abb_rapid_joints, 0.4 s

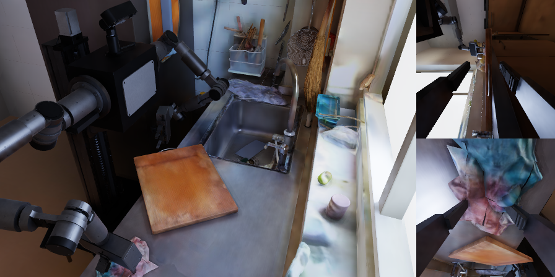R joints -29 0 24 -103 103 80 108, 298 -517 25, 4 25 -97, -99 11 -1, 56. L joints -137 -89 -84 -103 83 108 -36, 101 58 20, 25 -97 -1, -1 1 -100, 49. Camera 701 -946 822, -28 78 -56, 94 34 0
T_ROB_R: MoveAbsJ [-29.4,0.0,24.3,-102.7,103.0,79.9,107.5], vmax, fine, tool0;
T_ROB_R: g_MoveTo 56.5;
T_ROB_L: MoveAbsJ [-137.0,-89.4,-83.6,-102.7,83.0,107.8,-36.2], vmax, fine, tool0;
T_ROB_L: g_MoveTo 49.3;

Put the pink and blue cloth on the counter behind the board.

T_ROB_R: MoveAbsJ [-29.4,-0.1,24.4,-102.7,103.1,79.7,107.5], vmax, fine, tool0;
T_ROB_R: g_MoveTo 8.1;
T_ROB_L: g_MoveTo 50.3;
